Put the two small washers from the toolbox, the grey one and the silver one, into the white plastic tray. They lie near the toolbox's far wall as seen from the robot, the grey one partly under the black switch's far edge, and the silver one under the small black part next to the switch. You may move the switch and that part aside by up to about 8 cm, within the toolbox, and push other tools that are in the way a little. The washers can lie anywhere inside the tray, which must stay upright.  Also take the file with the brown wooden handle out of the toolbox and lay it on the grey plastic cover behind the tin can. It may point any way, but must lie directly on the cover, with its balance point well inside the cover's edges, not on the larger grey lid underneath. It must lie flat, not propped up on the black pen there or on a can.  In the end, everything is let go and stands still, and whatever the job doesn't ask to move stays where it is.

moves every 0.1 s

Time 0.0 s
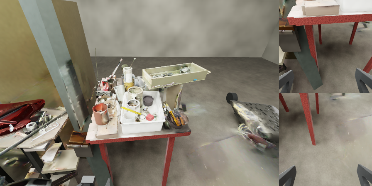C532 R576659307502559581600497500089e573644156 L455660328502534594600501497089e454651170 E500531

L503480501496505506500
L504461503493509512500
L505444506493512516500
L501441509494512516500
L503444508493512516500
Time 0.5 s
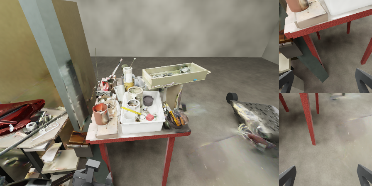C532 R576659307502559581600497500089e572644156 L458642328509548587597517481089e440653179 E500531

L504446508498513515500
L500461508502509511500
L497481503496502506500e598512517
R500498500 L500476502491503509500e641526537
L505462501487505511500e648530564
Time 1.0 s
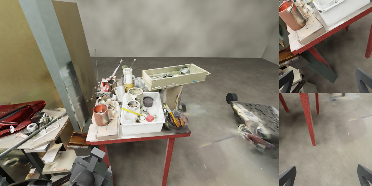C532 R581655306501558581600497501089e579639154 L465626328512549586589532469089e438649188 E500531

L506444502484508515500e621526594
L504429502481510520500e588518622
L504419501478512523500e555499634
L501429499479508519500e553495621
R500498499 L499422498483509521500e493478612
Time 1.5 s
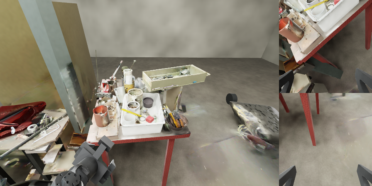C532 R581657306501558581600497501089e579638154 L468615330515557581579543455089e453654204 E500531

R501497500 L497436497483506517500e488472591
L496448496483503513500e491466568
R500498499 L497445499489506515500e461457558
R500498499 L496458501492504512500e465458536
L494472503493501508500e477461515
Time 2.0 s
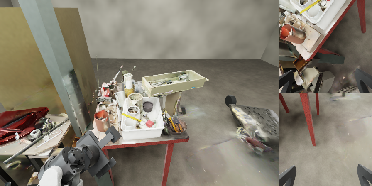C532 R575668307502558581600497500089e571639154 L463609331511570570566548442089e440654226 E500531

L495469505498504508500
L501477502497504505500
R499502500 L498481501495501505500e484463498
L494471505498504508500
R500502500 L499476503497505506500
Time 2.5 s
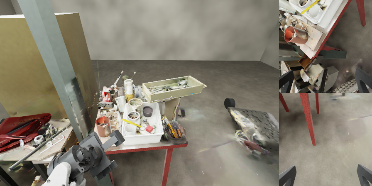C532 R577683305502559581600497499089e572640153 L468615331511575566557550434089e433653227 E500531

L497481502496502505500e482461500
L492488504496497504500
R499502500 L499474504497504505500
R499502500 L502477502497505505500
R500503499 L495479503496500505500e485461501
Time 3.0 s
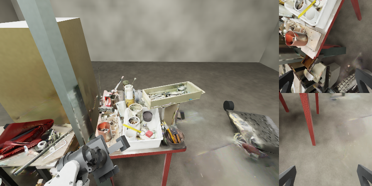C532 R576695307501559581600497501089e574642156 L467621331507578562551550430089e425651227 E500531

R500503500 L493470506499504508500
R500502500 L500475502497505505500
L498480502495501506500e484460503
R500502499 L491468507499504508500
R500503499 L499474504497504506500
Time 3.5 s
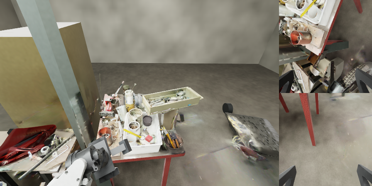C532 R575708302503559581600497499089e569644155 L468626329507582557540551423089e415648228 E500531

R500503499 L498479502495501505500e486459504
L492468507499504508500
R500502500 L498474504497504506500
R500502500 L496480503497501505500e487458505
R500502500 L490485506497495505500
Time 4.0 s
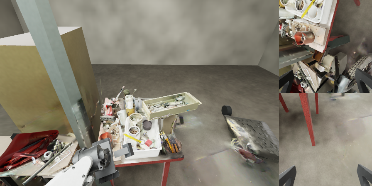C532 R578717307501559581600496501089e575642162 L469626332500584555534552421089e412639232 E500531

R500503500 L499474503497505506500
R500503499 L503477501496505505500
R500502499 L494477505497500506500e489458507
R499502500 L490465510499504508500
R500502500 L498474503497504505500
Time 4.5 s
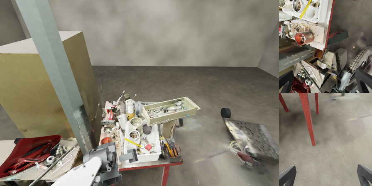C531 R578731307503559581600496499089e572646168 L473635333500587549522547415089e406638238 E500531

R500502500 L496477503496500506500e491459507
R500502499 L490465511499504508500
R500503499 L498475504496504506500
R499503500 L495477505498501505500e492458509
R500502500 L489482509500495505500
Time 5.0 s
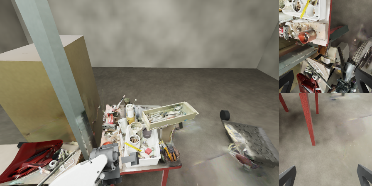C532 R577744310502559581600496500089e571649177 L470638337493588547515547413089e400632246 E500531

L498473504497504506500
L503477500495505504500
R500502499 L497475506497500505500e493457511
L488461514500504508500
L496473505497504507500
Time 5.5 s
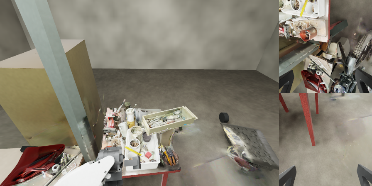C532 R575754306503559581600496499089e568650181 L472643333491591541505542409089e396628247 E500531

R500502500 L499479502496501506500e494456511
R500502500 L489481510501496505500
L493490505500496502500
Re499497504 L501498497e499495500
R500504499e500504499 L500498500e496500502
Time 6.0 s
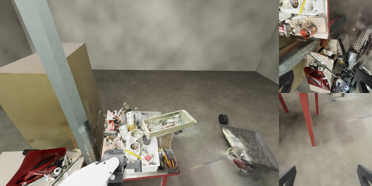C532 R576767304503558581600496499089e567657185 L472652332487590541503541409089e396632247 E500531

R500507497e500506498 L497498501e495501503
R500506498e501507496 L497499501e494502503
R500502500e501507495 L497499501e494502503
Re501507494 L498499501e494502503
Re501507493 L498498501e495502504
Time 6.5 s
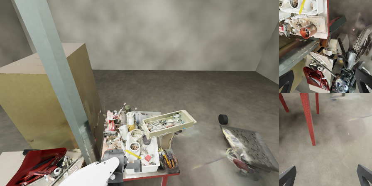C532 R575770304503559581600496499089e567657186 L471653332487591540504541409089e396632247 E500532

Re501507492 L499498500e495502503
Re500506492 Le495503504
Re500506492 Le495503504
Re500507492 Le495503504
Re500506492 Le495503504
E529637
E529637
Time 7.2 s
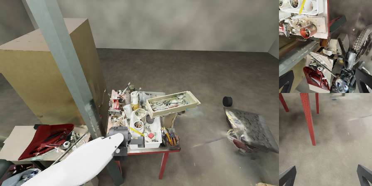C539 R583767302506559581600496495089e570654185 L480650335488591541501541409089e401629252 E503541

E517596
E501526
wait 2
B504497500
B508495500
B513493500
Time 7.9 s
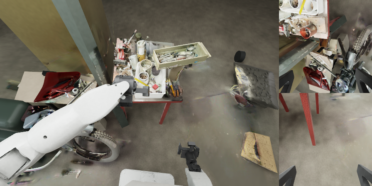C559 R585759298510559580599496490089e566647182 L484642336490591541496541409089e402621257 E506559

B516491500
B518490500
B518490500
B518490500
B518490500
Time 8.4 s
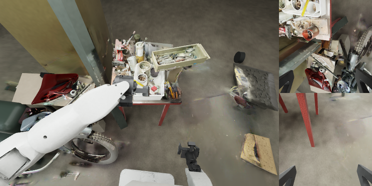C560 R584761297510559580599496490089e565649181 L483644335490591541496541409089e400623256 E506559

B518490500
B518490500
B518490500
B517489500
B517489500
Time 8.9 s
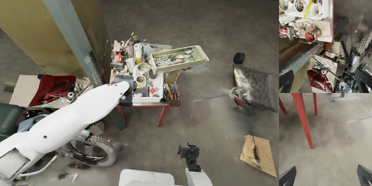C560 R582763299509559580600496491089e564651183 L480646336490591541497541409089e399625257 E506559

B517489500
B518490500
B518490500
B518490500
B518490500
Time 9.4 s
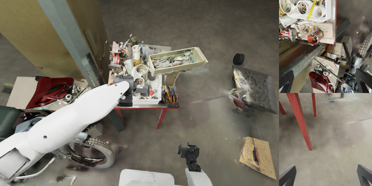C560 R582764298510559580599496490089e564651182 L481647336490591541496541409089e399626257 E506559

B518490500
B518490500
B518490500
B518490500
B518490500
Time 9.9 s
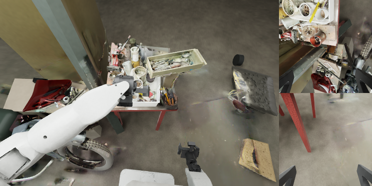C559 R584761300510559580599496490089e565648184 L484644338490591541496541409089e401623260 E506559

B517490500
B517490500
B517489500
B518489500
B518489500
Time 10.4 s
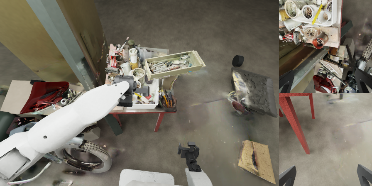C560 R581759292510559580599496490089e563647176 L480642330490591541496541409089e398621251 E506559

B518490500
B518490500
B518490500
B518490500
B518490500
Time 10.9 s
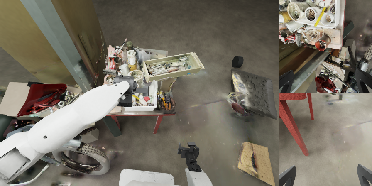C560 R584765299510559580600496491089e566653183 L483648337490591541497541409089e401627258 E506559

B518490500
B518490500
B518490500
B518489500
B517489500
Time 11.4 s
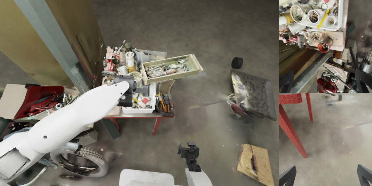C559 R583760297509559580600496491089e565648181 L482643334490591541497541409089e400622255 E506559

B517489500
B517490500
B518490500
B518490500
B518490500
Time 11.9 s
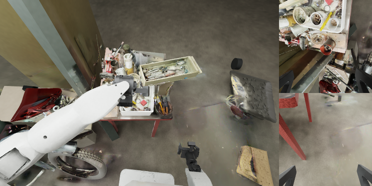C560 R583761300510559580600496491089e565649184 L481644338490591541496541409089e399623259 E506559

B518490500
B518490500
B518490500
B518490500
B518490500
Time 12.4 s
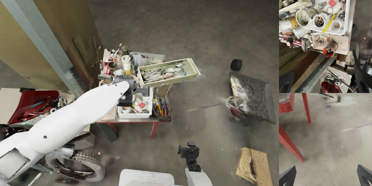C559 R582767300510559580599496491089e564654183 L481650337490591541496541409089e399629258 E506559

B518490500
B517490500
B517489500
B517489500
B518489500
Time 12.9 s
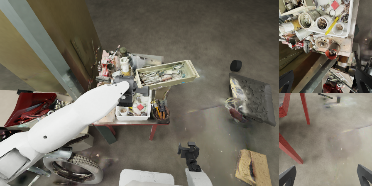C559 R584762302509559580600496491089e567649186 L483645339490591541497541409089e401624259 E506559

B518490500
B518490500
B518490500
B518490500
B518490500
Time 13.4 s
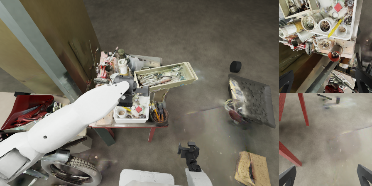C560 R583762297510559580599496490089e564650181 L482645335490591541496541409089e399624256 E506559

B518490500
B518490500
B518490500
B518490500
B518490500
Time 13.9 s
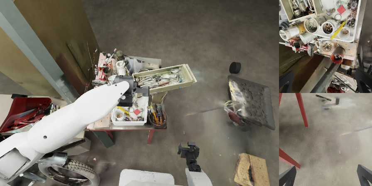C560 R588761297510559580599496490089e570649181 L487644335490591541496541409089e405623256 E506559

B517489500
B517489500
B517489500
B518490500
B518490500
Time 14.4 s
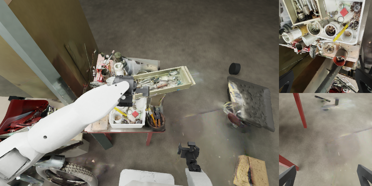C559 R582760298510559580599496490089e564648182 L481643336490591541496541409089e399622258 E506559

B518490500
B518490500
B518490500
B518490500
B518490500
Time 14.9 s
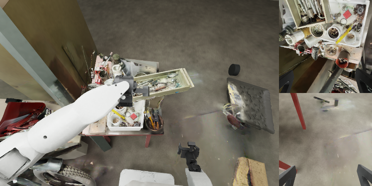C559 R581764299510559580599496490089e563651183 L480647337490591541496541409089e398626259 E506559

B518490500
B518490500
B517490500
B517489500
B517489500
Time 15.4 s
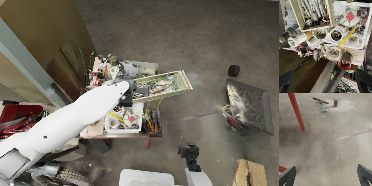C559 R584762302510559580599496490089e565649186 L483645340490591541496541409089e400624261 E506559

B518489500
B518490500
B518490500
B518490500
B518490500
